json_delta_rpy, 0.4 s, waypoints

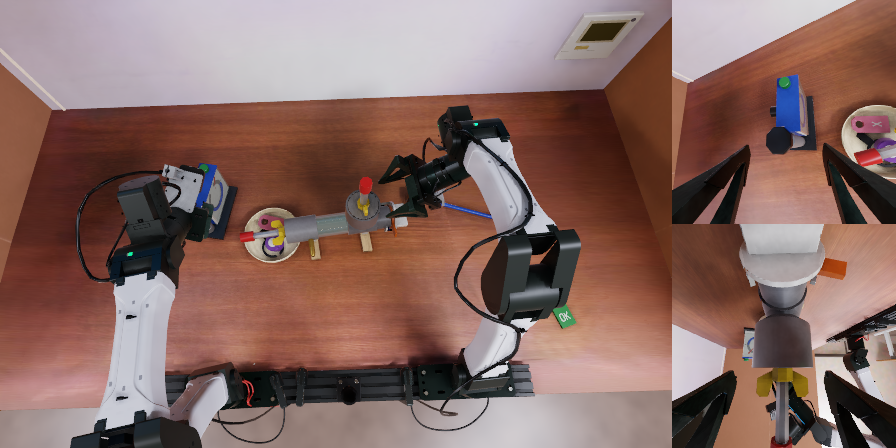R 361 -98 183, -9 76 -65, -99 -12 0, 76. L 354 307 212, 69 10 -71, -17 -94 -30, 67. Camera 37 15 903, 35 0 -94, -4 -100 -1

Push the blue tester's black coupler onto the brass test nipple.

{"right": {"position": {"x": 0.0, "y": 0.0, "z": -0.1}, "rotation": {"roll": 0.0, "pitch": 0.0, "yaw": 0.1}}, "left": {"position": {"x": 77.8, "y": 10.8, "z": -45.9}, "rotation": {"roll": -12.0, "pitch": 28.5, "yaw": 1.0}}}
